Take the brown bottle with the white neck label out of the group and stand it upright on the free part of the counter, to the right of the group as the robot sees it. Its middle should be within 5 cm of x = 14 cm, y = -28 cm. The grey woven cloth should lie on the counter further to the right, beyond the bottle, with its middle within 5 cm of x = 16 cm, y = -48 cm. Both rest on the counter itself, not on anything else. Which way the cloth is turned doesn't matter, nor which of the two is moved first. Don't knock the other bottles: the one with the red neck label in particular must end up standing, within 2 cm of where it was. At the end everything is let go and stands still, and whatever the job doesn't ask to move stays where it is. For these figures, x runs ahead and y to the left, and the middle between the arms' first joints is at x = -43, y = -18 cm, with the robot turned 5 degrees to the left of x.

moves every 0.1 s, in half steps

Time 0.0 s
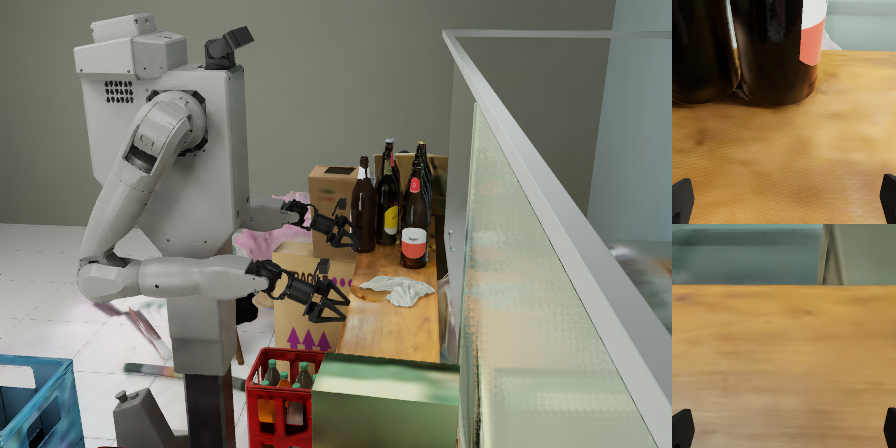C520 R508698625592537488488500401089e351685649 L520699749592538492492500400089e361684757

R511500519500494502500
R520506539498490506500
R534506558498484506492
R538504562498482506492
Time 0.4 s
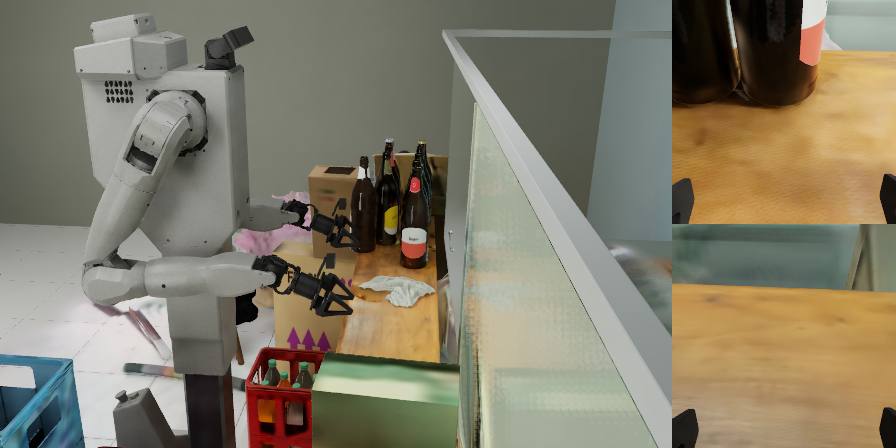C520 R512698633592539495495500400083e355686648 L520699749592538492492500400089e361684757

R535506554497484508500
R535506554497484508495
R538506560497482508495
R536506558498482506500
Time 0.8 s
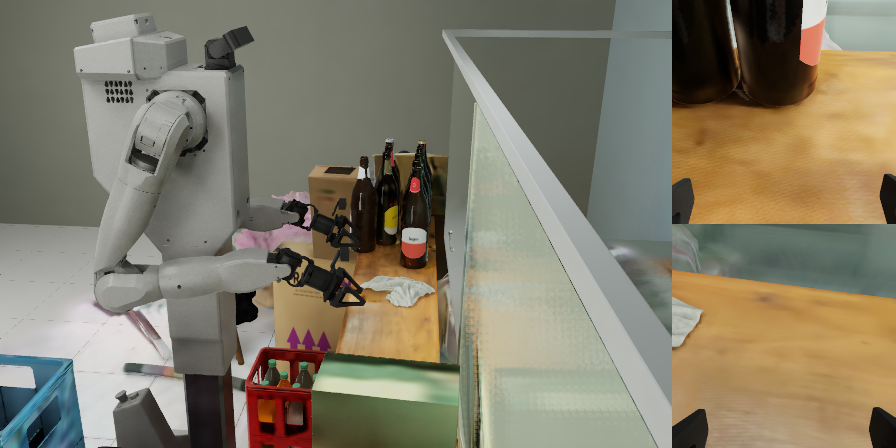C520 R519698646590544506507499400076e363689644 L520699749592538492492500400089e361684757

R536504556498482506495
R536506556497482508495
R536506556497484508500
R538504556496484506495
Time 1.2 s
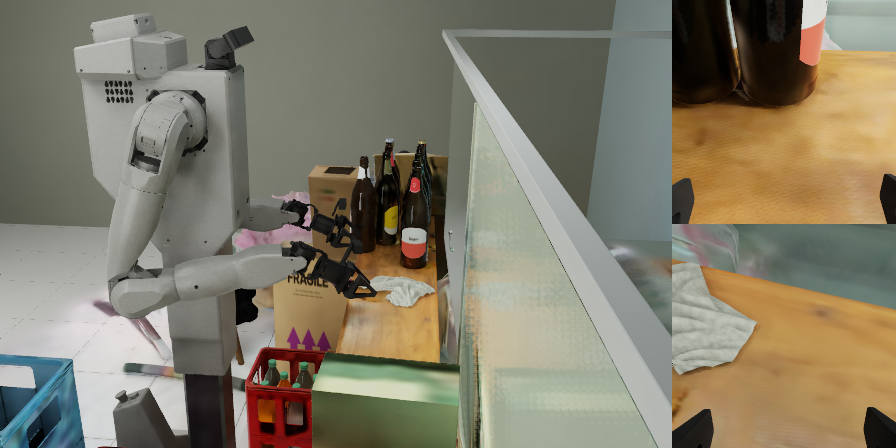C520 R526698658586548516519498402070e373692641 L520699749592538492492500400089e361684757

R538506560497482508495
R536508556497484508500
R539506552496484506495
R540510558496482506495
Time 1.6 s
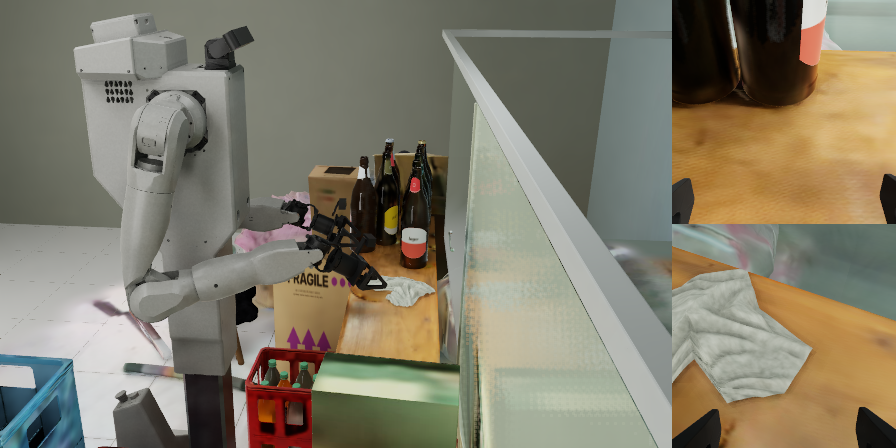C520 R532699669582552525530499405064e383694640 L520699749592538492492500400089e361684757

R536512556497484508500
R537512552497484508500
R538514556496482506500
R535516554496484506500
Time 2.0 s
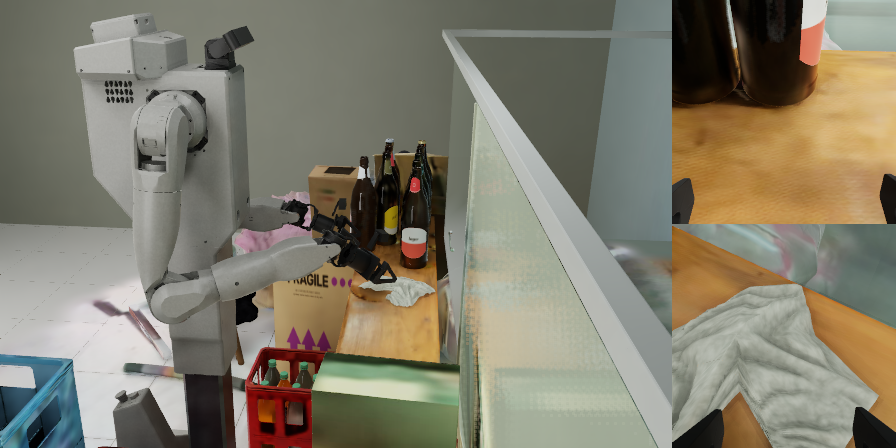C520 R540701683574557536544499410061e397694638 L520699749592538492492500400089e361684757

R535520546496488506500
R531522542496490506500
R526520538498490504500
R520514535498492504500
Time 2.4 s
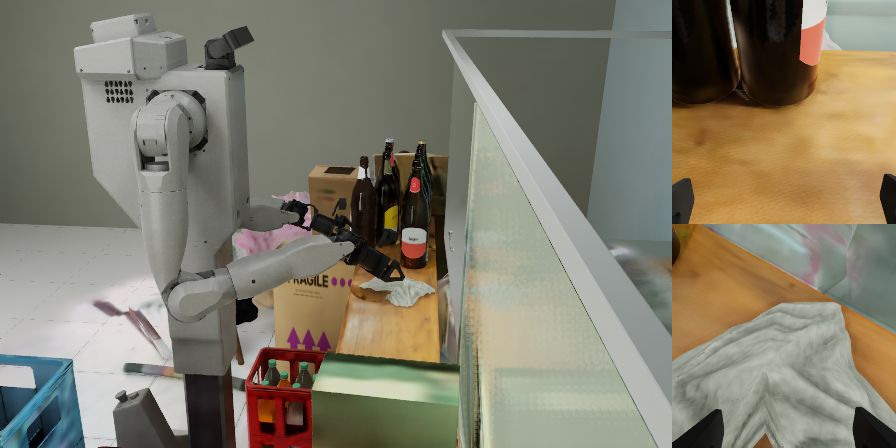C520 R545704692569560540550500413061e406694639 L520699749592538492492500400089e361684757

R515512519
R511512517
R507514516
R505516518
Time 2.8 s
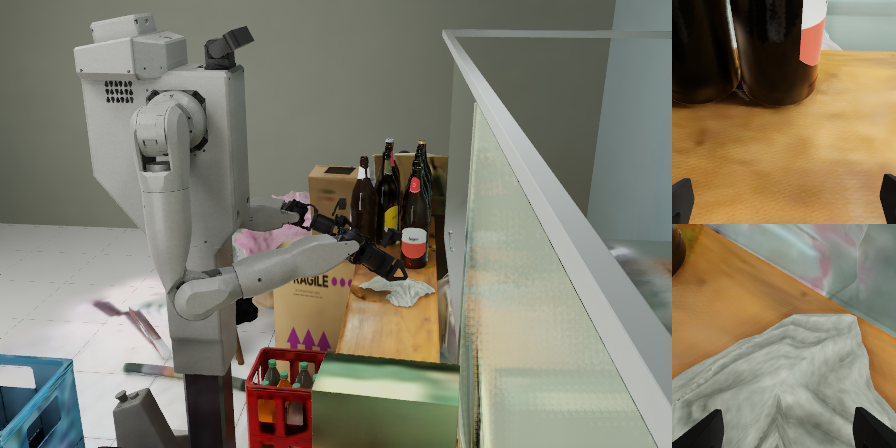C520 R547705695568561541551500414061e409694641 L520699749592538492492500400089e361684757

R507514514
R509512511
R509510511
R507510514
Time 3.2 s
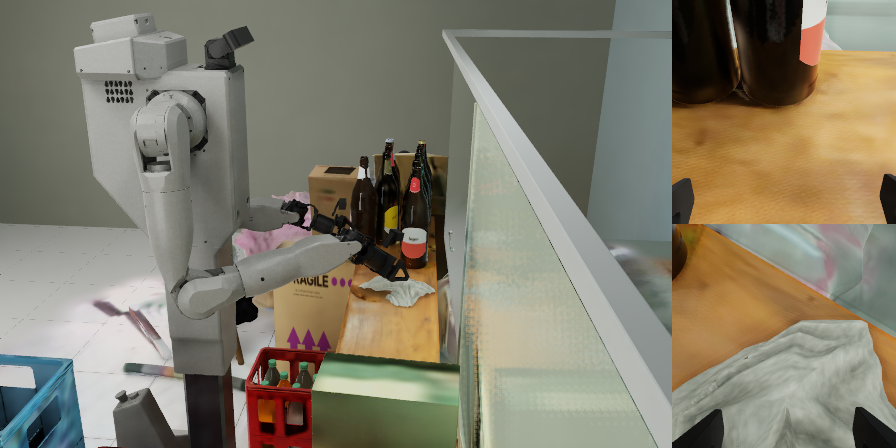C520 R549706698568561541551500414061e410693643 L520699749592538492492500400089e361684757

R505510510
R502508504
R500506498
R500506498
R500508498
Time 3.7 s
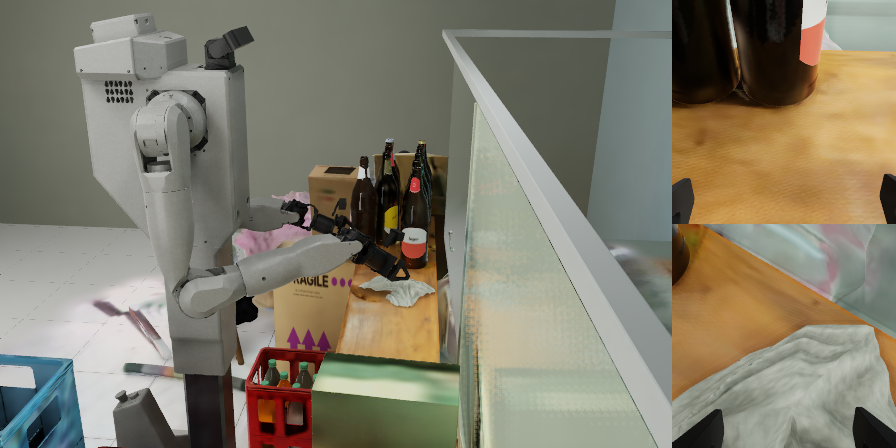C520 R549707699568561541551500414061e411693643 L520699749592538492492500400089e361684757

R500506498
hold
hold
hold
R500514500500498502500
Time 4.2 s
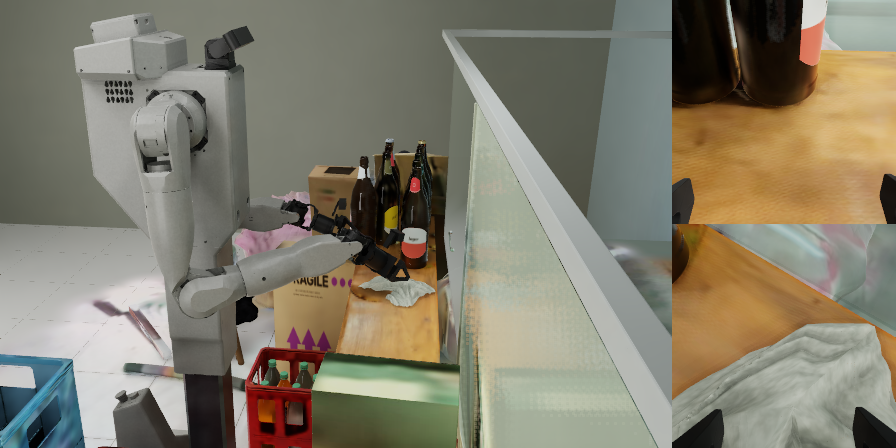C520 R549707699568561541551500414061e411693643 L520699749592538492492500400089e361684757

R500530500498498504500
R500540500496500506500
R500542500498500506500
R502534502
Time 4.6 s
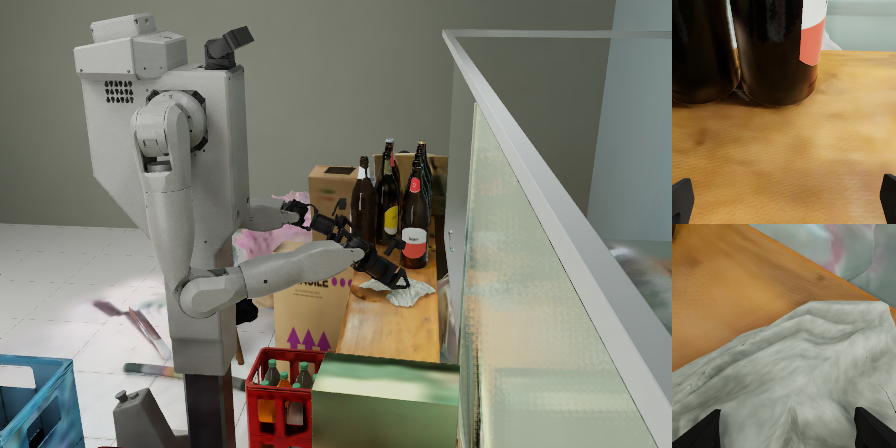C520 R550714699566563541552500414061e411693643 L520699749592538492492500400089e361684757

R500530500498498504500
R495524484496500506500
R490520469498502504500
R484520441498506504500
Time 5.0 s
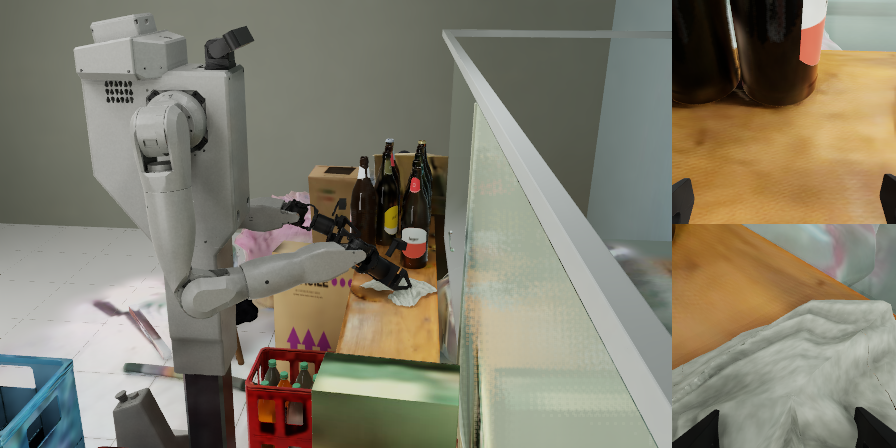C520 R550714698567562542552501415061e412693642 L520699749592538492492500400089e361684757

R481520419496508504500
R481522423496508506500
R479522425496508506500
R477522425498508506500
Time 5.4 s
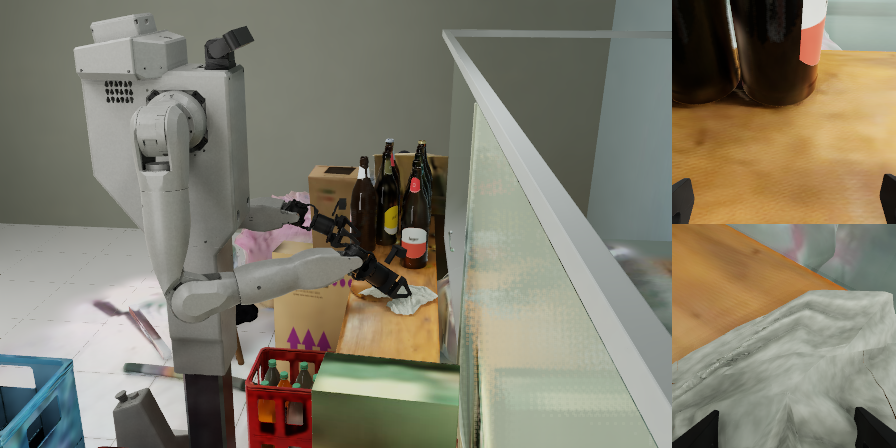C520 R549714684568562538548501412061e408693636 L520699749592538492492500400089e361684757

R475522421498508506500
R477522417496508504500
R477520417496508504500
R477522421496508504500
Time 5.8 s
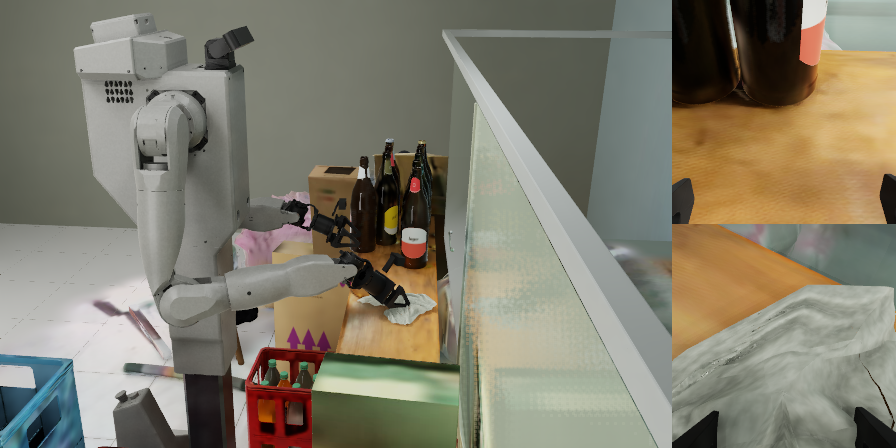C520 R547714670570562535544501410061e403693630 L520699749592538492492500400089e361684757

R477522421496508506500
R477520419498508506500
R477520419498508506500
R477520419496508504500
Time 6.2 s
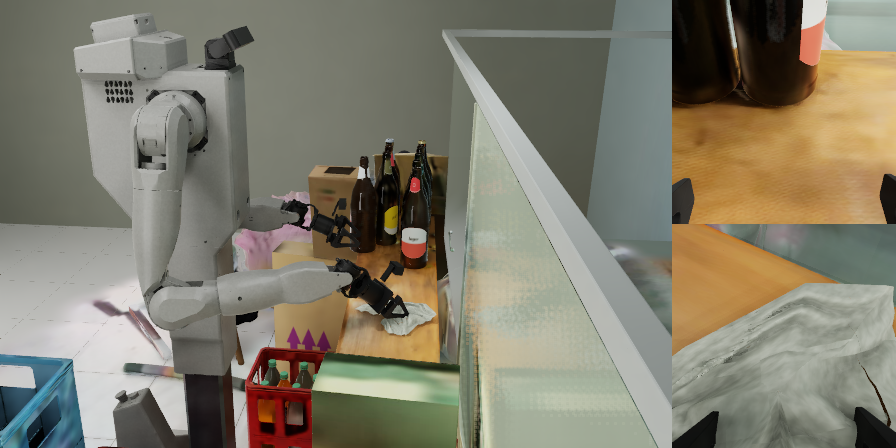C520 R545715655572562531540501408061e399692625 L520699749592538492492500400089e361684757

R477520421496508504500
R477520423498508506500
R477520421498508506500
R477520419496508504500
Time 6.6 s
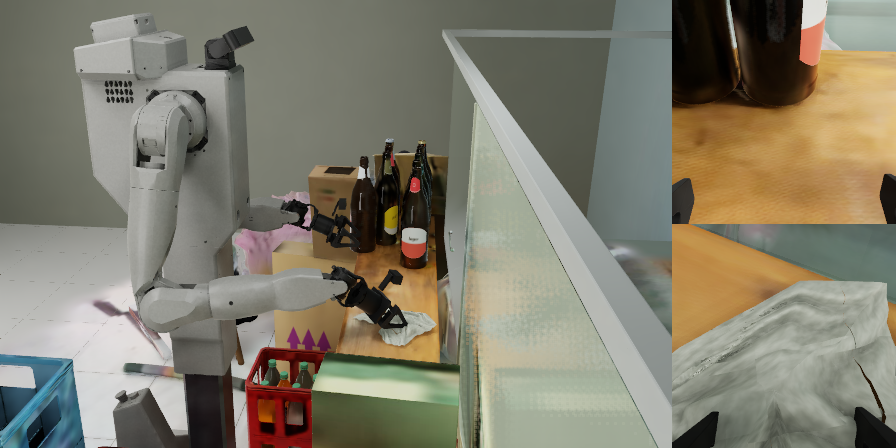C520 R543715641573562528535501406061e396691620 L520699749592538492492500400089e361684757

R477520421496508504500
R477520421498508506500
R477520419498508506500
R477522421498508506500
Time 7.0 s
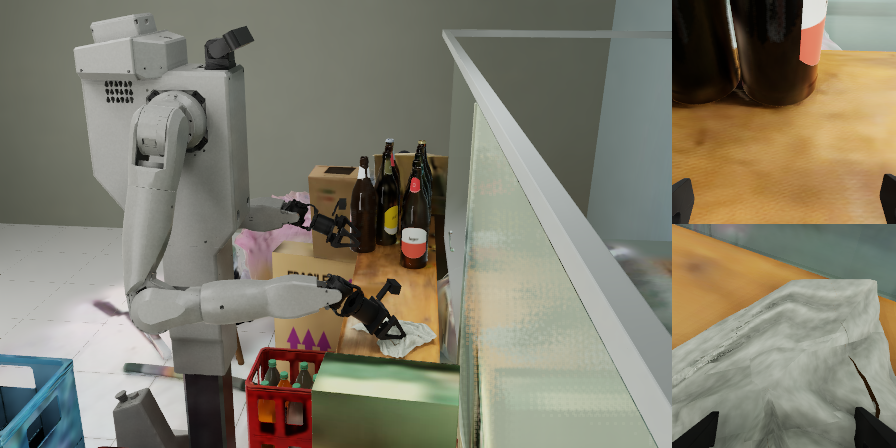C520 R541715627574562525531501405061e393690615 L520699749592538492492500400089e361684757

R477522423496508506500
R477522421498508506500
R477522423498508506500
R477522423496508506500
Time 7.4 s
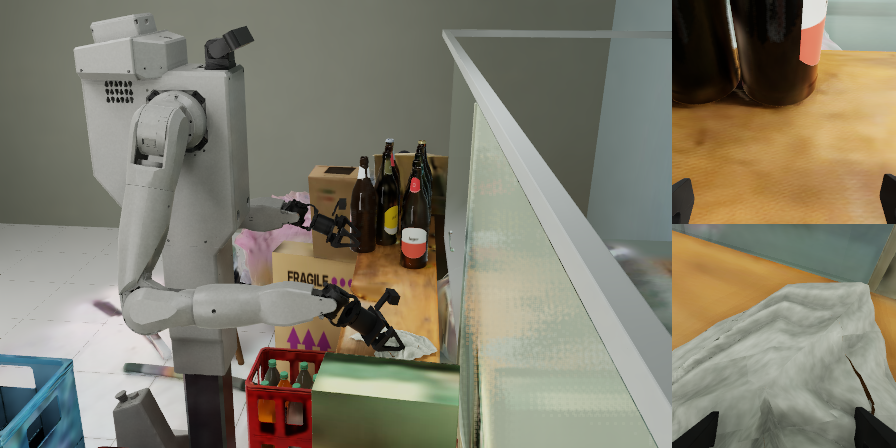C520 R539715613575562521526501404061e391689610 L520699749592538492492500400089e361684757

R478522433498508506500
R478522443498506506500
R479522453498506506500
R482522463498504506500
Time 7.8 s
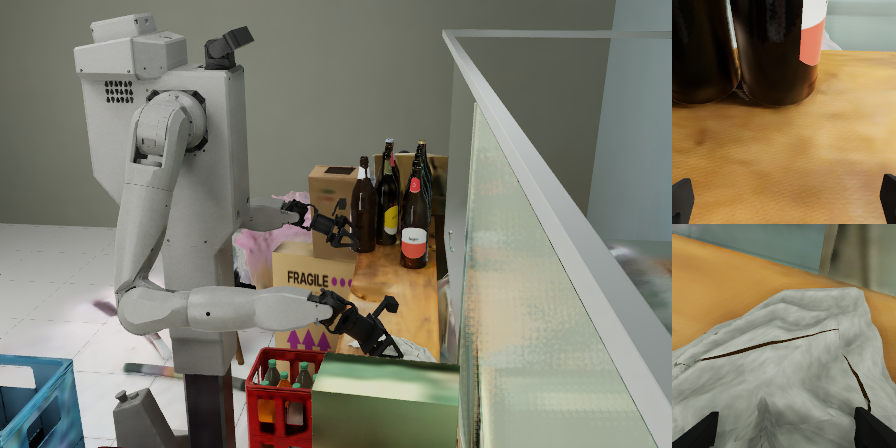C520 R538715603576562519523501403061e389687607 L520699749592538492492500400089e361684757

R482522471498504506500e489492481
R484522471498504506500
R484520469498504504500
R484520475498504504500
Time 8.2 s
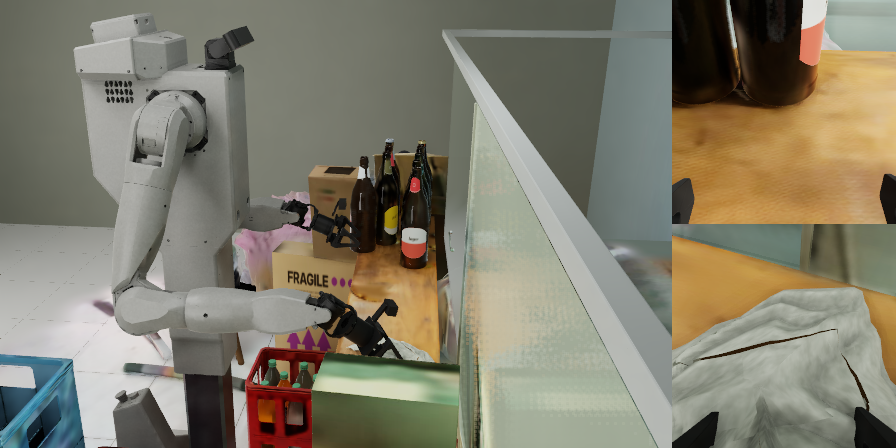C520 R537715599576562518522500403061e389686604 L520699749592538492492500400089e361684757

R483522477498504506500
R485522477498502506500
R485522477498502506500
R485522481498504506500
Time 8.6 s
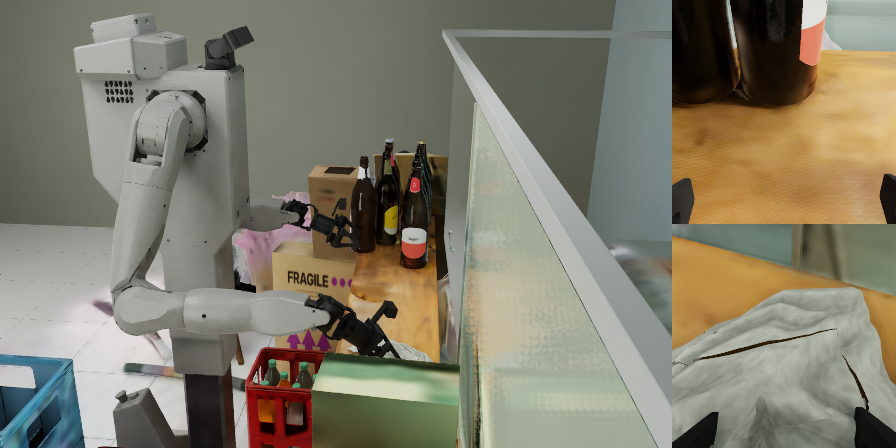C520 R537715597577562518522500403061e388686603 L520699749592538492492500400089e361684757

R485522487498504506500
R485522491498502506500
R485520491498502506500
R485520491498502506500
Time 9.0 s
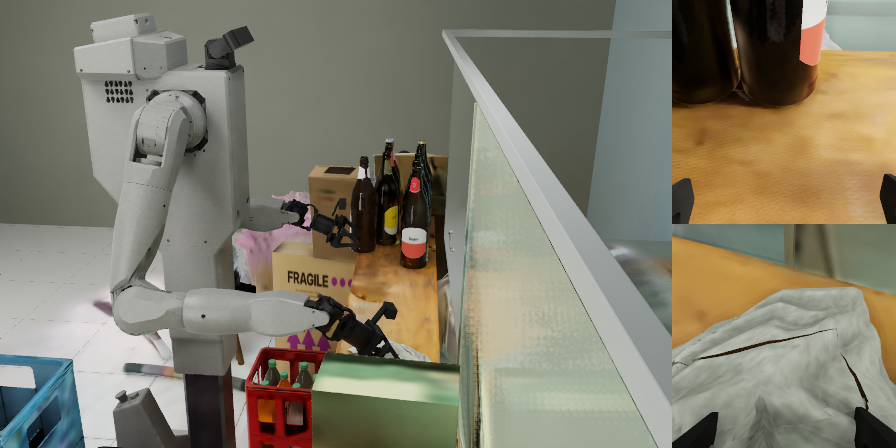C520 R537715596577562517521500402061e388686603 L520699749592538492492500400089e361684757

R488520493500502506500
R490516495
R490516497
R490516495
R490516495
R486486495500502502500
R480458493502502498500
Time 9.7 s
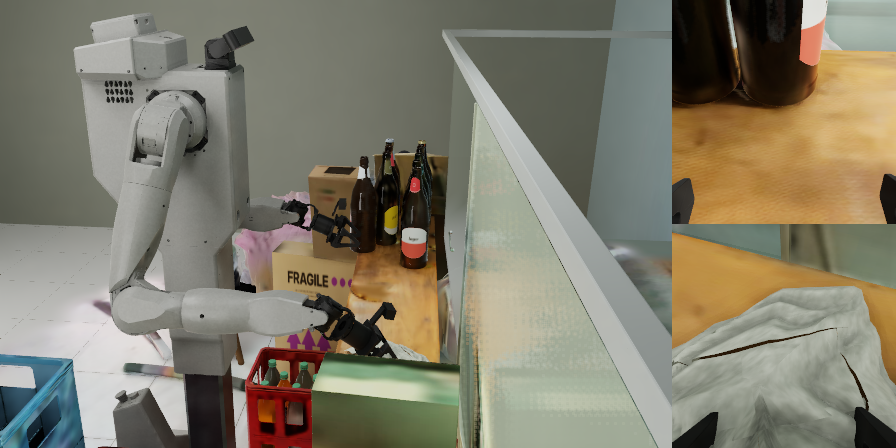C520 R535714595576563516520500402061e386685603 L520699749592538492492500400089e361684757

R451430493503500490515
R433408492503498482515
R422416495503496484523
R422440499503496486516
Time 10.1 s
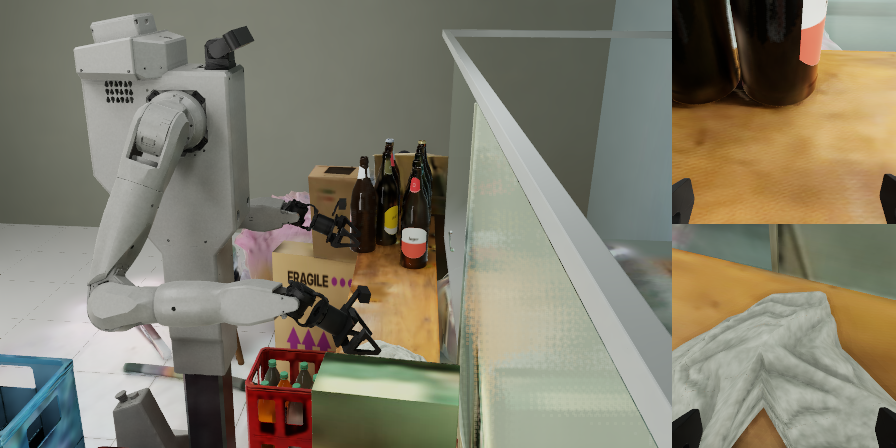C520 R522700590581557515519500402085e373683603 L520699749592538492492500400089e361684757

R454466505503498490508
R485488511e478492495
R505486514e499496490
R506484508
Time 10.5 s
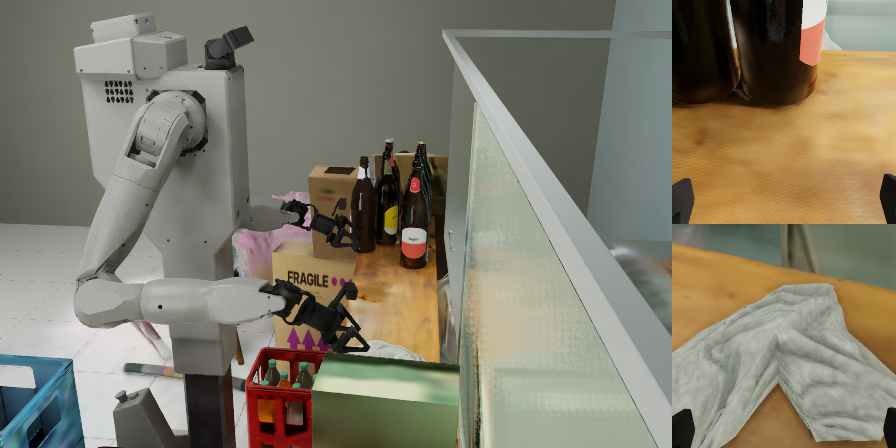C520 R517699591582555517519501402089e367681603 L520699749592538492492500400089e361684757

R506484504
R506486506
R504490504
R502492502
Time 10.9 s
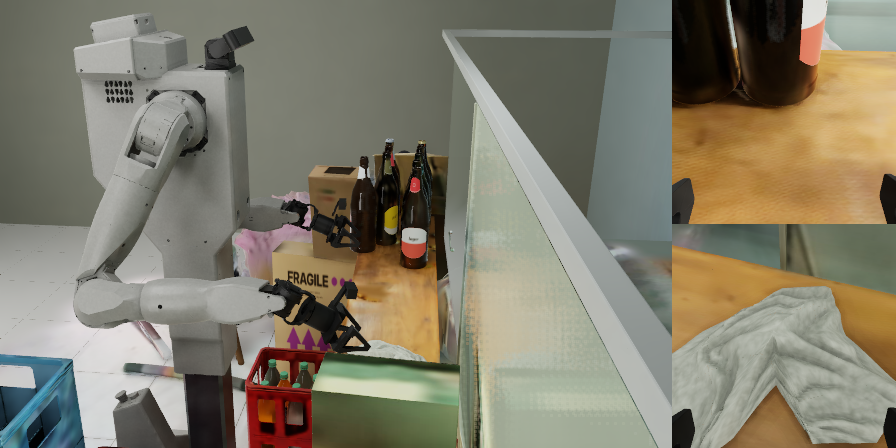C520 R517698591582554517519501402089e367681602 L520699749592538492492500400089e361684757

R502494502
R502496502
hold
hold
L492482504500498498500
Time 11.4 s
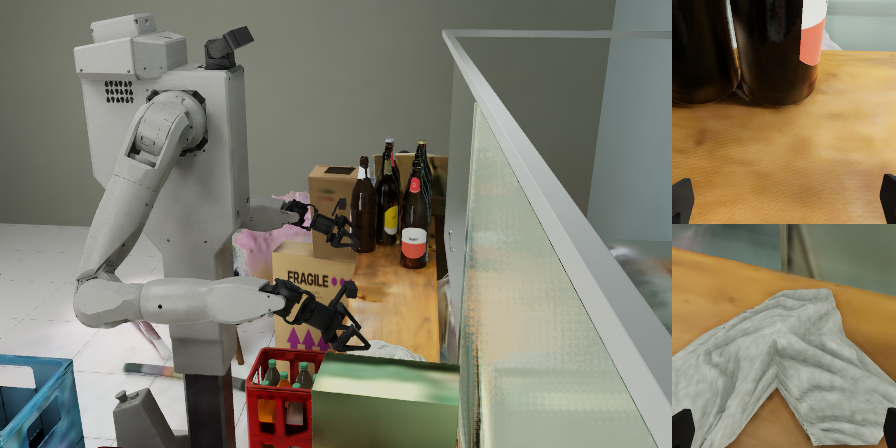C520 R517698591582554517519501402089e367681602 L520699749592538492492500400089e361684757

L483464509500494496500
L469436518502490494500
L461420524501486492500e460480502
L464408534501484490500e464480508
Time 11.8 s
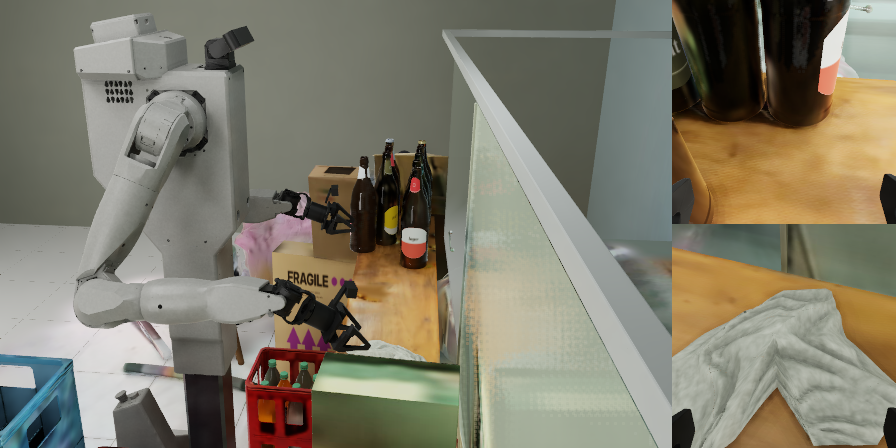C520 R517698591582554517519501402089e367681602 L516687752594534499499501400089e356682756

L468406538499486490500
L477406546501486490500
L483404553501484490500
L494408557499486490500e513506513
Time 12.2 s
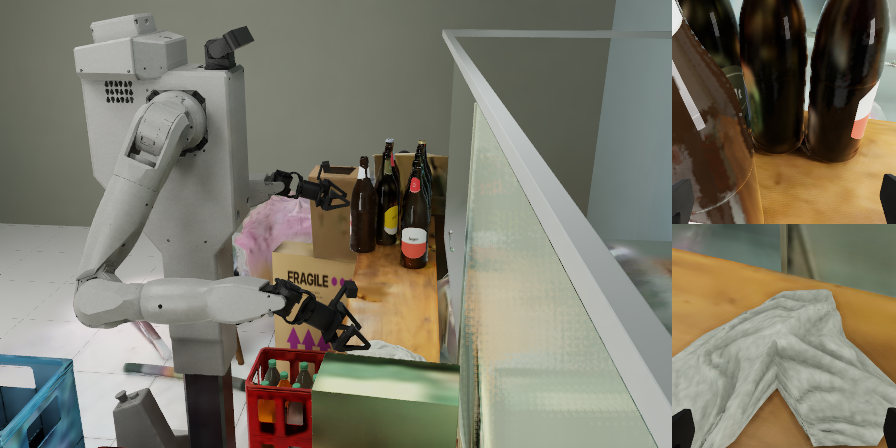C520 R517698591582554517519501402089e367681602 L510667763596527510511501401089e353680756

L502408562499486488500e527514522
L512414561503488488500
L516418561503486490500
L515438545500490492500
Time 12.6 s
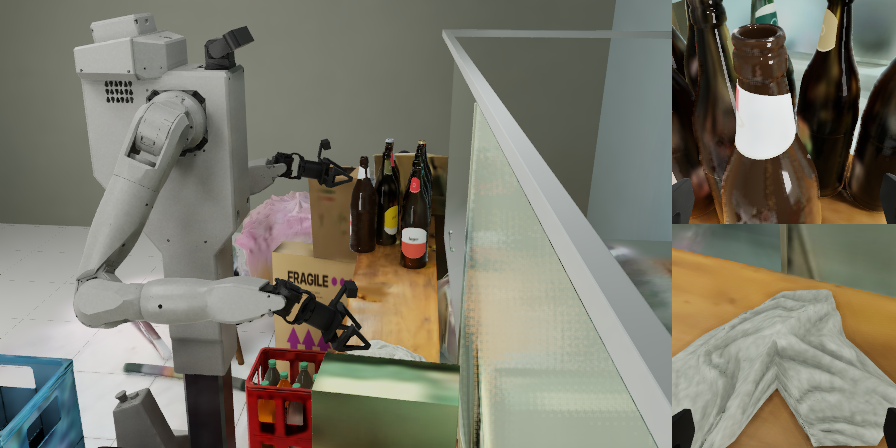C520 R517698591582554517519501402089e367681602 L512651776596520520520501402089e360683759

L512450531500492492500e535516520
L505478516e515506521
L502494502
hold
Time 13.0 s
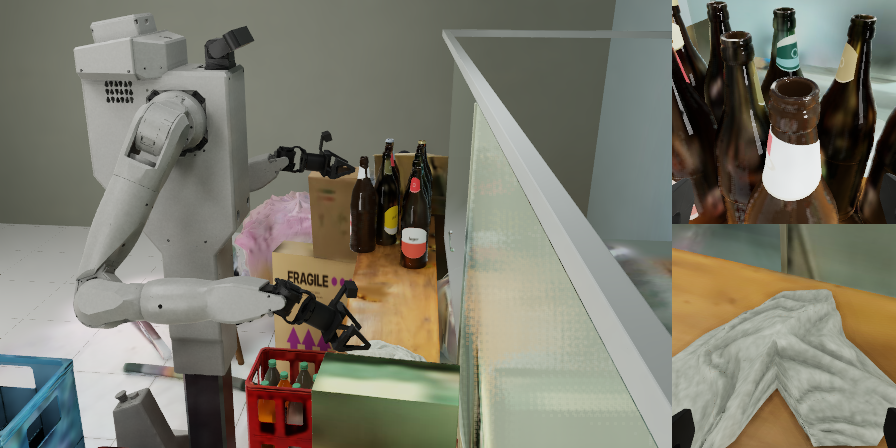C520 R517698591582554517519501402089e367681602 L513646779596517523523500403089e364685761

hold
hold
L514500503
L528500504
L547496507500502500488
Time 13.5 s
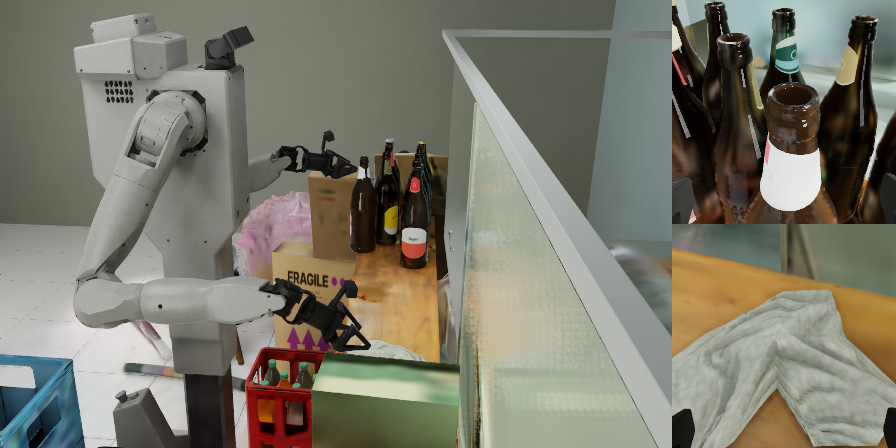C520 R517698591582554517519501402089e367681602 L516646779596518523523500403086e368687761

L557498508500502500488
L559496508500502500482
L555494509500500500488e566516528
L532496506500500498494e538506528
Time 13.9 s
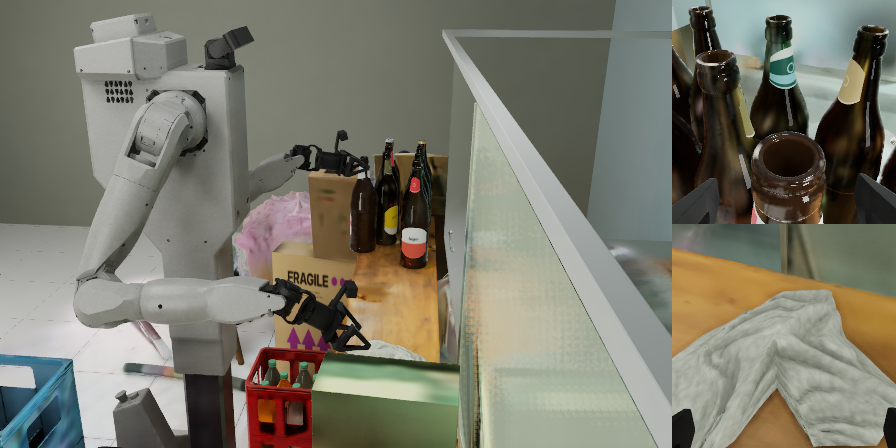C520 R517698591582554517519501402089e367681602 L527646781596518522523500403065e380690764

L512496503502500498460
L502502500500500500460
L500502498500500500460
L500500500500500500468
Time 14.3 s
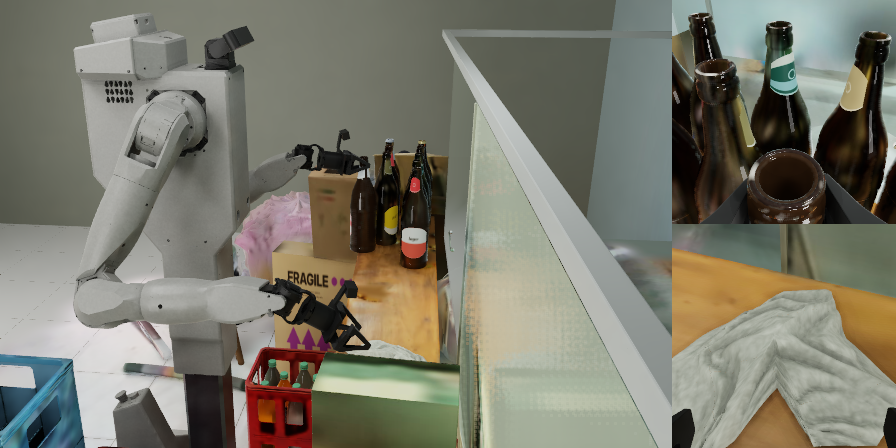C520 R517698591582554517519501402089e367681602 L527646781596518522522501403031e381690766

L500502500500500500469
L500500500500500500470
hold
L500482500
L500466500
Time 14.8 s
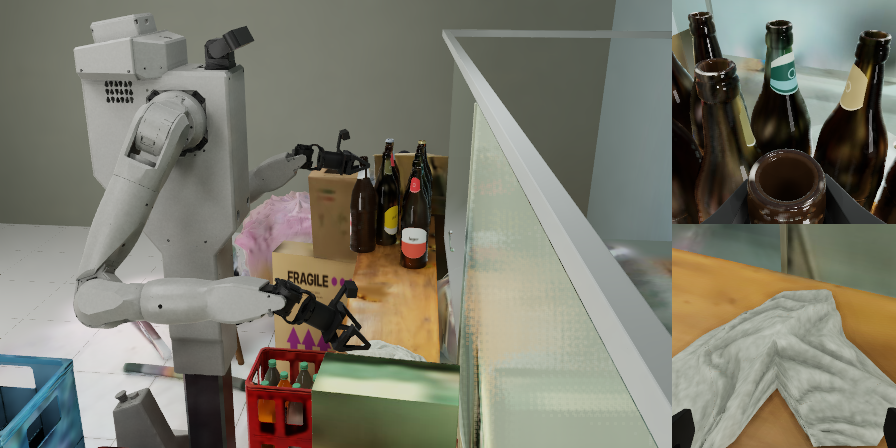C520 R517698591582554517519501402089e367681602 L527646781596519522522501403031e382691766

L502450498
L502430498
L502434500499500490490e535504520
L502446504501498488490e517500521
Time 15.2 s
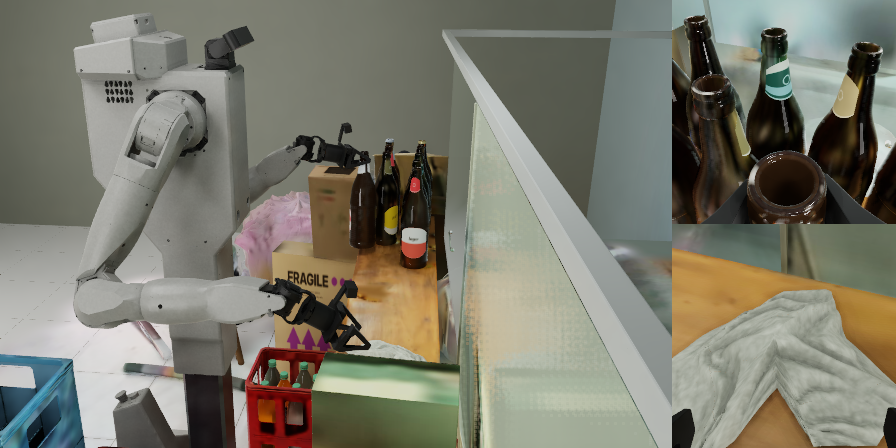C520 R517698591582554517519501402089e367681602 L528641780595523521522499402031e388692767

L500468504503500492490
L498476504503500492490
L500474502501500492490
L500472502501498492490
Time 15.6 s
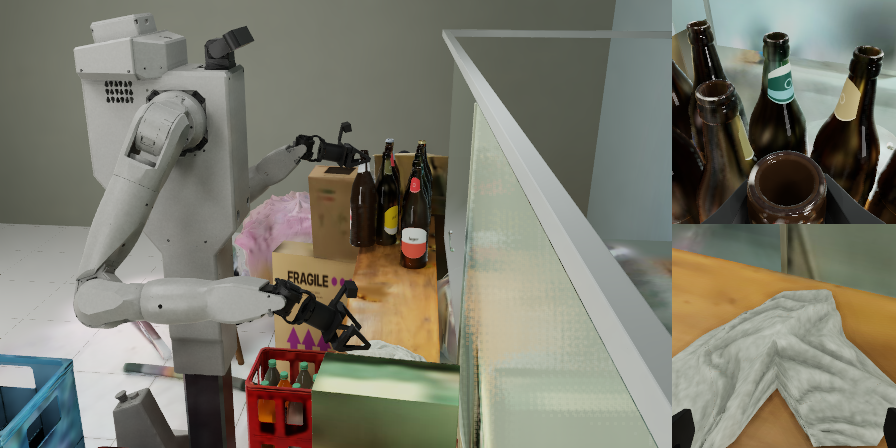C520 R517698591582554517519501402089e367681602 L528640781595522521522500402031e388691769

L500476502501498492490
L500484500
L500494500
hold
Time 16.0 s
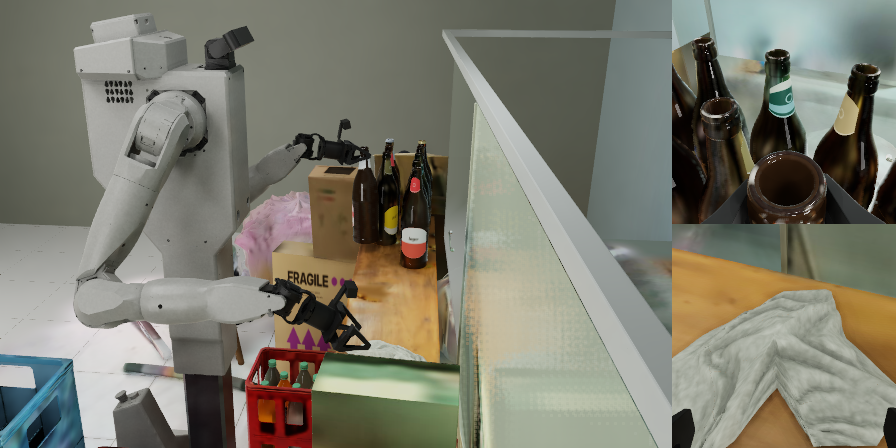C520 R517698591582554517519501402089e367681602 L528637781596519522522500402031e388692769

hold
L501500478500506500490
L503500456500512500490
L504500436500516500490
L505500426500518500490e504496530
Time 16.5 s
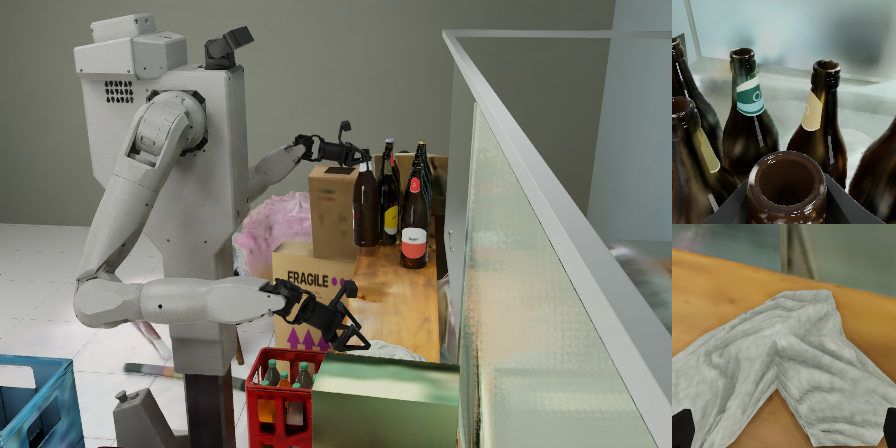C520 R517698591582554517519501402089e367681602 L528638772597519514515500401031e388691770

L506498436500516500490e506494536
L506496437500518500490
L506494439502514498490
L506494436500516498490
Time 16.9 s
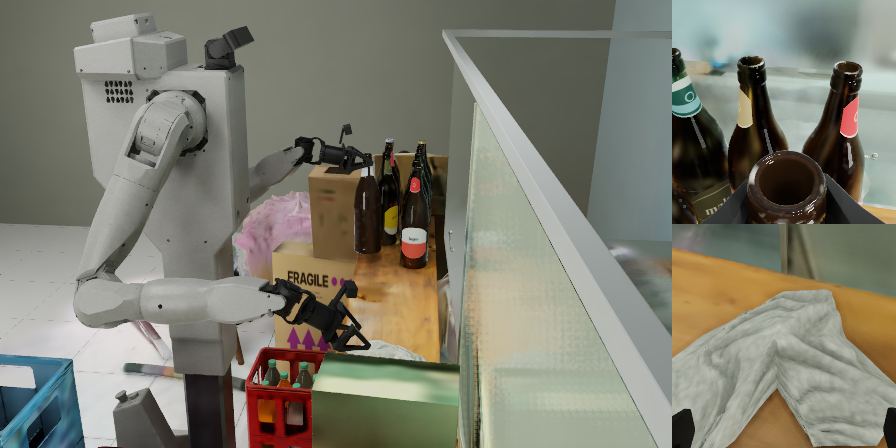C520 R517698591582554517519501402089e367681602 L529638758598520503503500400031e390691775

L508496431500518498490e522496529
L508496429500518498490e526496534
L510496437502516498490
L510496439500514498490
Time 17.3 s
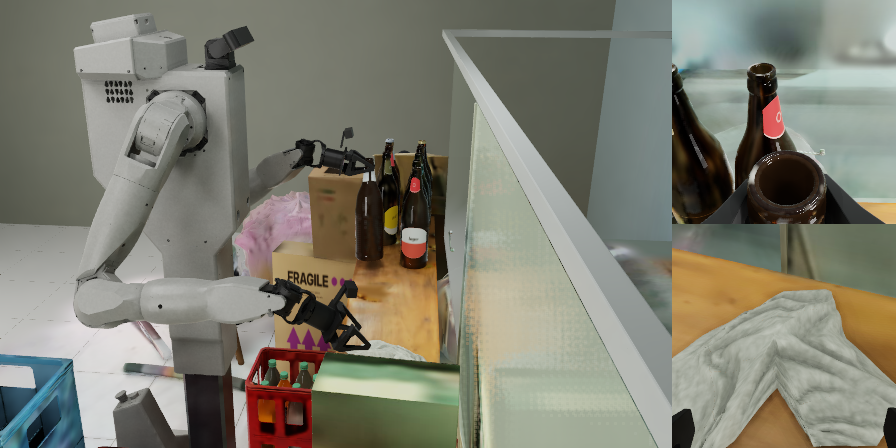C520 R517698591582554517519501402089e367681602 L530638743597520490489500401031e394690780

L510496433500516498490
L510498433500516498490e540496524
L510498433500518500490e544494529
L512496437500516498490
